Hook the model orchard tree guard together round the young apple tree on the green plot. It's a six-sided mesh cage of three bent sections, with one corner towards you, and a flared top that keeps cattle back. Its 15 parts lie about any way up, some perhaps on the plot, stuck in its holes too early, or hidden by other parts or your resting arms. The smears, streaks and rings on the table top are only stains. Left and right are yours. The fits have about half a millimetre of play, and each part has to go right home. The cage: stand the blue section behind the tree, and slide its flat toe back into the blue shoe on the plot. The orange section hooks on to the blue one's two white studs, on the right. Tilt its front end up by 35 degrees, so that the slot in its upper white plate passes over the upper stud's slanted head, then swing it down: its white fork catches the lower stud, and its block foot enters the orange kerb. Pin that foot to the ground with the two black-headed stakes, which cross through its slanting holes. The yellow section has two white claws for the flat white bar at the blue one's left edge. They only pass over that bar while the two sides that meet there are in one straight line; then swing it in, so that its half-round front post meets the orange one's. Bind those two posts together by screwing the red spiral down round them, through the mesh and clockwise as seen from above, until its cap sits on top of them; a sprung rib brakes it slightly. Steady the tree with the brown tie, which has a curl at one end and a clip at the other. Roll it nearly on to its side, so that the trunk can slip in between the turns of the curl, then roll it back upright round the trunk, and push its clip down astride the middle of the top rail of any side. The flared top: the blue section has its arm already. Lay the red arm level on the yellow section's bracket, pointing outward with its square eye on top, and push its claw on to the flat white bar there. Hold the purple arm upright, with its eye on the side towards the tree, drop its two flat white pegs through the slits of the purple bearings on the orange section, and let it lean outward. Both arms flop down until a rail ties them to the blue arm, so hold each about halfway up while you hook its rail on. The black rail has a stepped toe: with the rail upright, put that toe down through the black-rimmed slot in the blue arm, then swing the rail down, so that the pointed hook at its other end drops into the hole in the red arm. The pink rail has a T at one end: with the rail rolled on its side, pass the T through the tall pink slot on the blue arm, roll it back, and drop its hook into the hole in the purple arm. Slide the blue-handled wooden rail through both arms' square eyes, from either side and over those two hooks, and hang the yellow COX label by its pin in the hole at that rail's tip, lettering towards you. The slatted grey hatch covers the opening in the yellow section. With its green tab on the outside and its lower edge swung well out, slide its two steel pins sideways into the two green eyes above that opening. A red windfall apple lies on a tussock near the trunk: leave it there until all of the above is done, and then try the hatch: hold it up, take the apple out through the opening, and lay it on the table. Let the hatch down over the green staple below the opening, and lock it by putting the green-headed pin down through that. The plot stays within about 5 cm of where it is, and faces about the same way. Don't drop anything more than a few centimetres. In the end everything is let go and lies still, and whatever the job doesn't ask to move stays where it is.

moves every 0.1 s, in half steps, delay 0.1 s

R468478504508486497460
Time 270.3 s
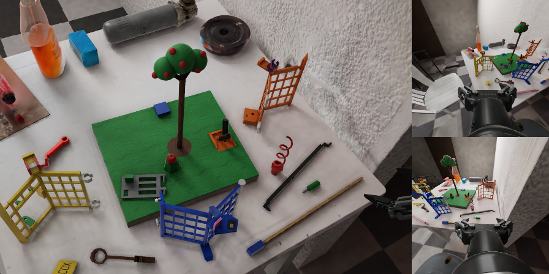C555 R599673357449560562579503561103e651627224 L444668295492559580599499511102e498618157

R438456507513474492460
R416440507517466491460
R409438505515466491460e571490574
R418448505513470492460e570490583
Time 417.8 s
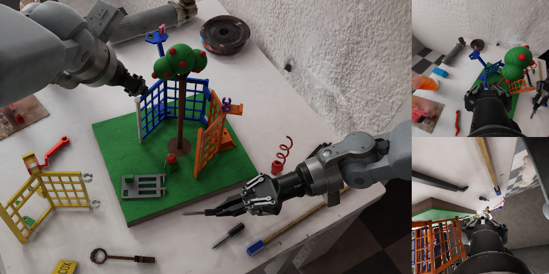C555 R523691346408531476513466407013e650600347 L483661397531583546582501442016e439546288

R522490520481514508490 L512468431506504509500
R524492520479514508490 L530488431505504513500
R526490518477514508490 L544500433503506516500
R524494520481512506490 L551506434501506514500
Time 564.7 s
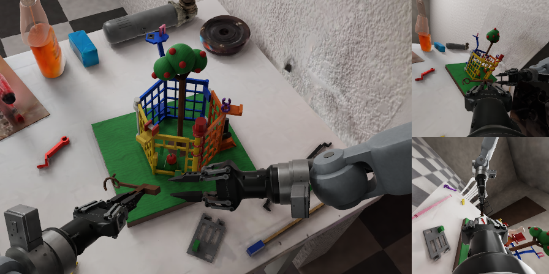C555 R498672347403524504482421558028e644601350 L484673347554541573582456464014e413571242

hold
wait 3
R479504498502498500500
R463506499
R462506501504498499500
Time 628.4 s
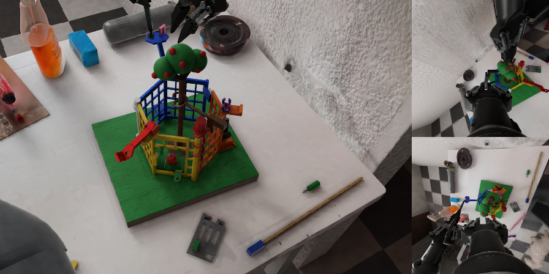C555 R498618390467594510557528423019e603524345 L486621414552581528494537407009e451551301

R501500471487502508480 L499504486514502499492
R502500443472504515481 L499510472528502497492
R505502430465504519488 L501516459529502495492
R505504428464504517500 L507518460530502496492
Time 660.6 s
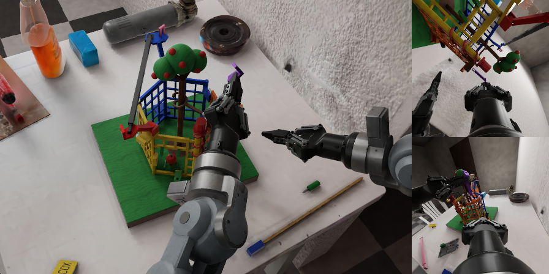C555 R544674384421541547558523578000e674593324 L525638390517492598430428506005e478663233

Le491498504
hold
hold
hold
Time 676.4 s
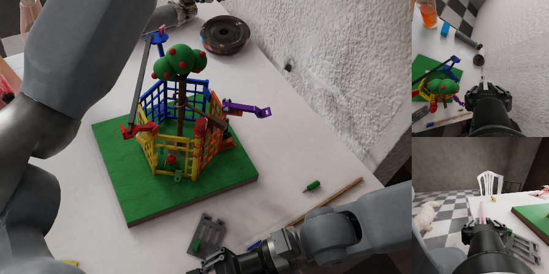C555 R503703310412543479477498597024e646626336 L519615418535574557554434553016e454603305

L485498509493492497500
L489494506496494499500e490472502
L495494505e488476500
L491498504
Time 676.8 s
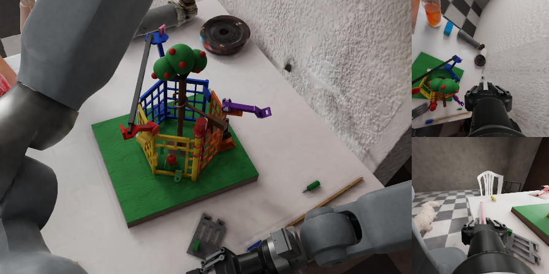C555 R503703310412543479477498597024e646626336 L517615419533576556551435557016e453600305

L496500503
L496496503
L496496503
L496496501
L496498501
L496498501
L496498501
L498496502
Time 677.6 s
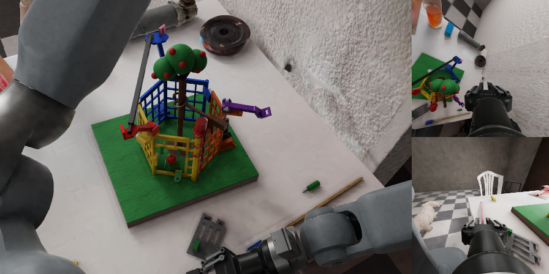C555 R503703310412543479477498597024e646626336 L517615419533576556551435557016e452599305

L498496502
L500498502
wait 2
R494502499498500500500
R487504498
R486506499
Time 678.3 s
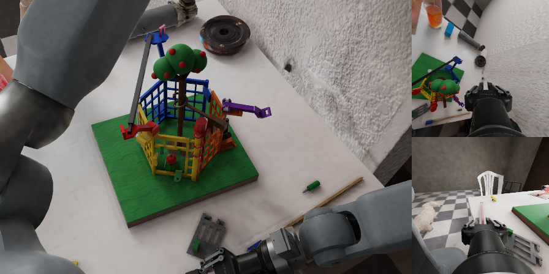C555 R502704309412542479476499597024e645627336 L517615419533576556551435557016e452599305

R488506500498502498500
R490506502
R489504504
R492504503
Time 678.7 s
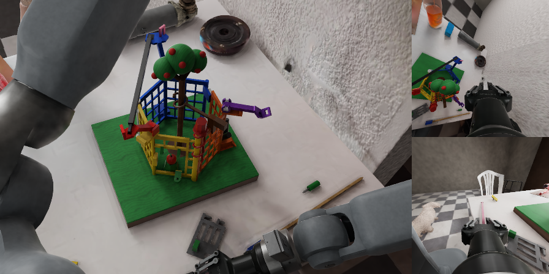C555 R500705308412543478476501597024e643628336 L517615419533576556551435557016e452599305

R495502505
R495502505
R495500505500500500476
R497500505500500500476
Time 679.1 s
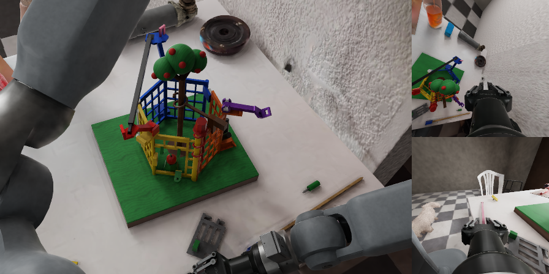C555 R499705308412543478476501597012e643629336 L517615419533576556551435557016e452599305

R499500506500502500485
R499500506500502500492
R499500506500502500492
R499500506500500500492
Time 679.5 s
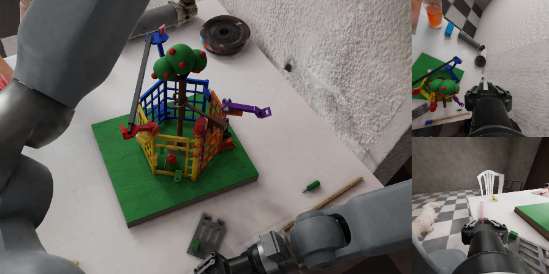C555 R499705308412543478476501597009e642629336 L517615419533576556551435557016e452599305

R499500506
R499500506
R499500506
R499500506
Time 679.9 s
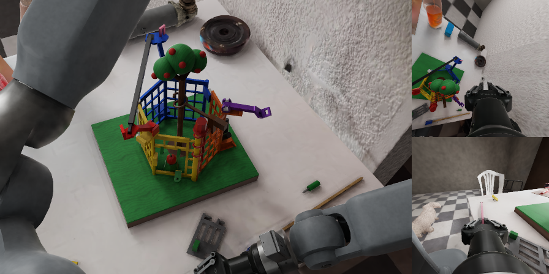C555 R499705308412543478476501597009e642629336 L517615419533576556551435557016e452599305

R499500506
R499500506
hold
hold
hold
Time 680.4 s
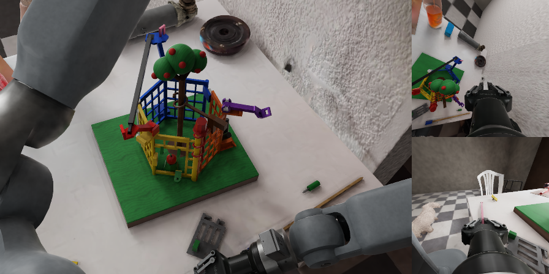C555 R499705309412543478476501597009e643628337 L517615419533576556551435557016e452599305

hold
R500468500
R500438500
R502400510506504497492
R508386519510508490492
R509372525514510487492e538462497
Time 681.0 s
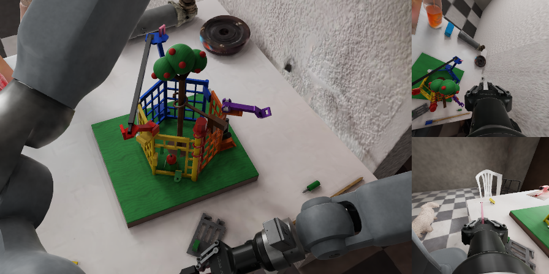C555 R501689314415551485481498598009e648622338 L517615419533576556551435557016e452599305

R511372526514510485492e528468499
R511372526514510487492
R509374529518510487492
R507376535522512486492
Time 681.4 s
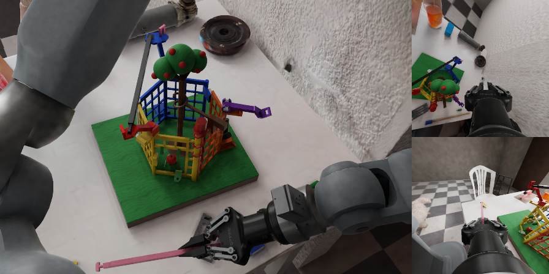C555 R504669320422562497489491599009e649611342 L517615419533576556551435557016e452599305

R501376540524512485492
R501384547527510483492e422294604
R503392560533510480492e415272577
R503390569537510481492
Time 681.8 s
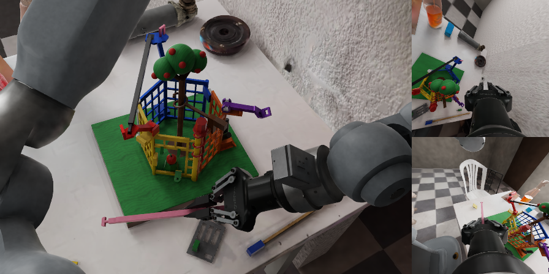C555 R505645332432572517498475597009e637579355 L517615419533576556551435557016e452599305

R501392569538510485492
R500398567534510488492
R501400573535510490492e461324452
R506424576535508491492e474362450
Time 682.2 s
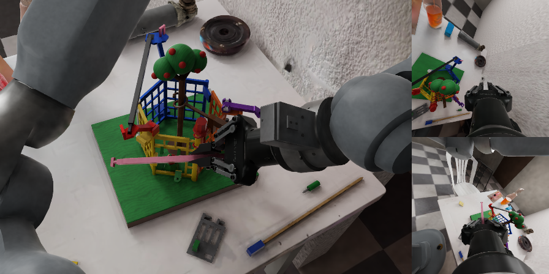C555 R505625345441571538502454589009e628548354 L517615419533576556551435557016e452599305

R512448573533506492492
R514468563525506491492
R512472565525504493492e490444467
R515474568528502495492e494450467
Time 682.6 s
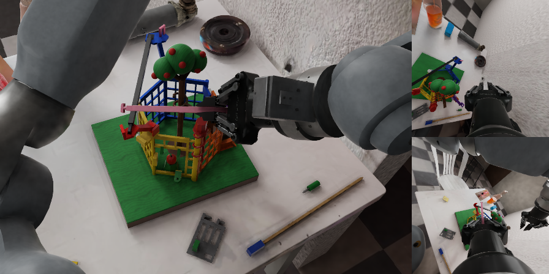C555 R507618359445564554502437578009e625533347 L517615419533576556551435557016e452599305

R518480566526502495492
R518480564526502495492
R518478566527502493492e496468476
R518478564526500495492e493462471
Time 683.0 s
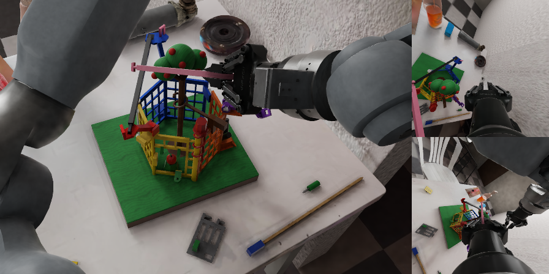C555 R510613370448556564501425566009e625527344 L517615419533576556551435557016e452599305

R519482568528498495492
R523492571527498493492
R519496558523498494492
R521524547521498494492e463482497
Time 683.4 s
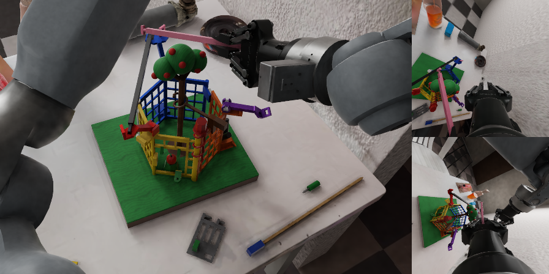C555 R513609384447544573497413550009e622524341 L517615419533576556551435557016e452599305

R522550543523496494492e441488509
R528564542523496492492
R527572538521498492492
R527574536519496492492e427528534
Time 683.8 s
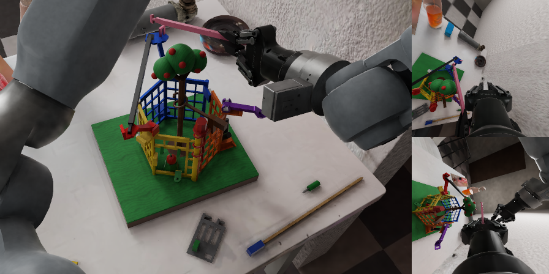C555 R516618392446531578493406533009e613525344 L517615419533576556551435557016e452599305

R522574532517494493492e422524527
R519550525515498493492
R516544519511498494492
R511538516511496494492
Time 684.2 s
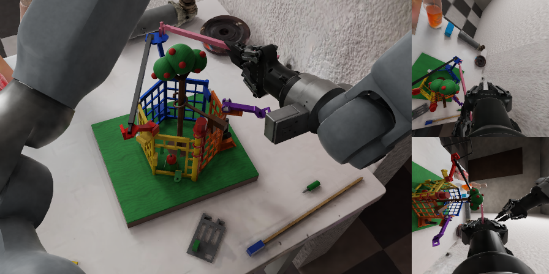C555 R519628398445524580489403521009e602531350 L517615419533576557551435557016e452599305

R515540517509498494492e469528518
R510532512508498497492e472524513
R508526509506498497492
R507522507506498497492
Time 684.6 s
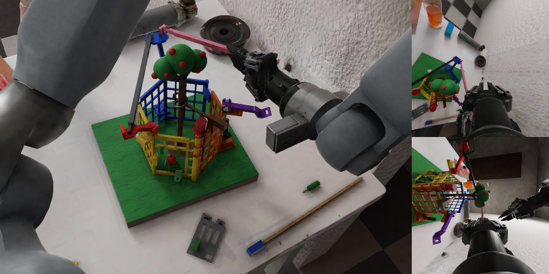C555 R521633401444521581487402516009e598535353 L517615419533576557551435557016e452599305

R505518505
R505516505504500497492
R505514503
R505516503504498497492
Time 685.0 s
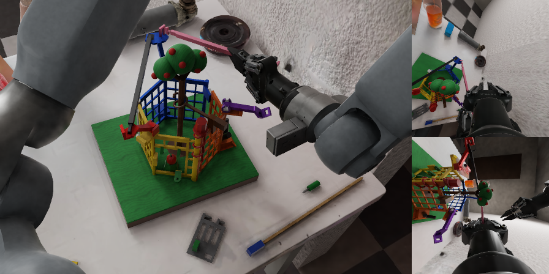C555 R522635403444519581486402513009e597538354 L517615419533576557551435557016e452599305

R505514503
R504512501
R502506498e507510505
R501504496e507508505
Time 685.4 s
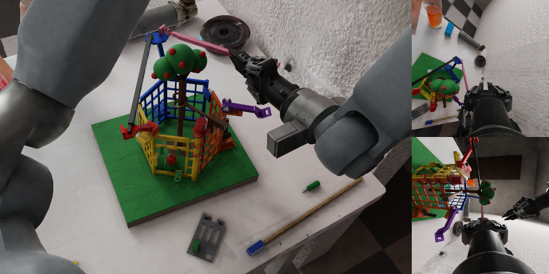C555 R522637403444518581485402511009e597540355 L517615419533576557551435557016e452599305

R502504498
R499506496
R499504496
R501504496
R501504496
R501504496
R501504496
R501504496
R499504496
hold
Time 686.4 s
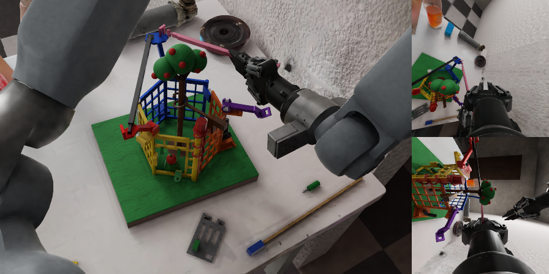C555 R522637403444518581485402512009e597540356 L517615419533576557551435557016e452599305

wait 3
R496498499
R491498498498502502492
R491498498
R493500497
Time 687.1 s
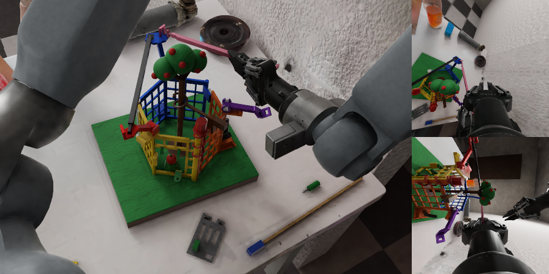C555 R521637403444518581486402513009e597541356 L517615419533576557551435557016e452599305

hold
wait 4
R498498502502500502492
hold
hold
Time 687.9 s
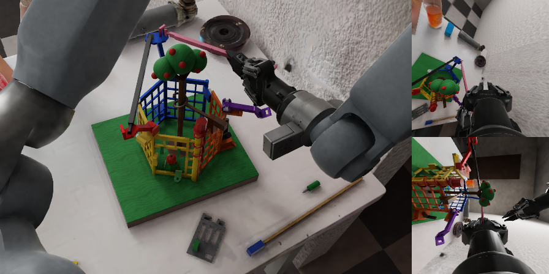C555 R521637403444517581486402512009e597541356 L517615419533576557551435557016e452599305

hold
hold
R500498498
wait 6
R496500503
R494500503
R493502505
R493504507
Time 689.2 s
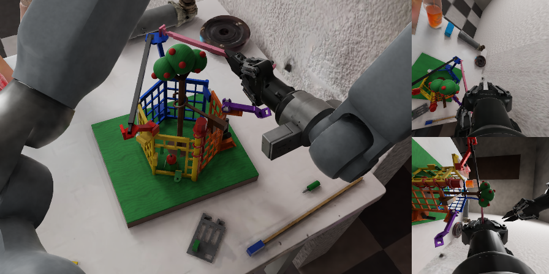C555 R520637403444517581486402511009e596542356 L517615419533576557551435557016e452599305

R493504507
R491504506
R495502505
R498502502
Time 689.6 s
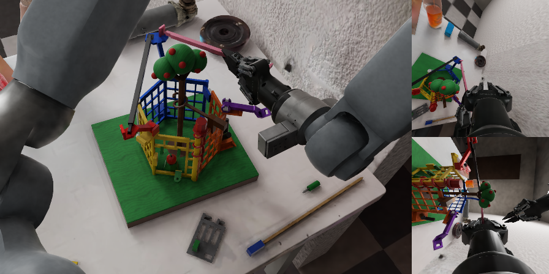C555 R519637404444517581486402512009e595542356 L517615419533576557551435557016e452599305

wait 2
R496502503
R495502505
R493502505
R493502505
R494504503
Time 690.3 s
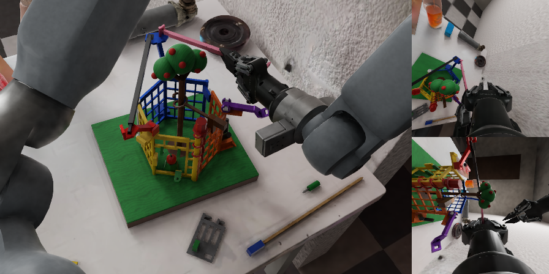C555 R518637405444517581486402511009e595542356 L517615419533576557551435557016e452599305

R498504502
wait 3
R500506502
R498508502501500504492
R500508502495502507492
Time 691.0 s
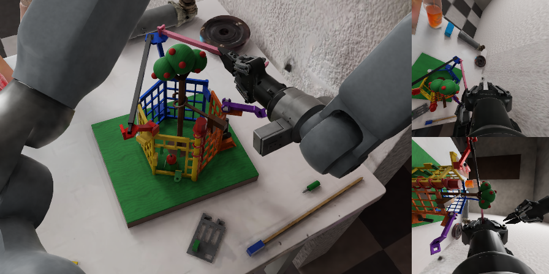C555 R517638405444516581488401512009e596543357 L517615419533576557551435557016e452599305

R502504502490502510492
R502502500482504513492
R502500500477506517492
R500500500471506520492e555496498
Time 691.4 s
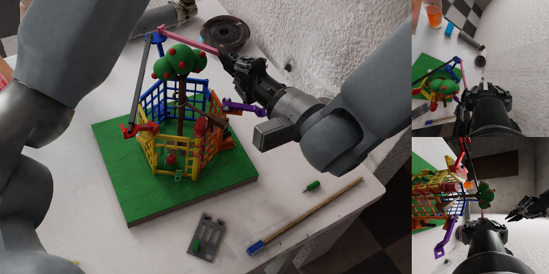C555 R517639405444522580499403526009e601543357 L517615419533576557551435557016e452599305

R502500500469506522492e561500499
R502502498469508522492
R502502498469510522492
R499500496469508522492
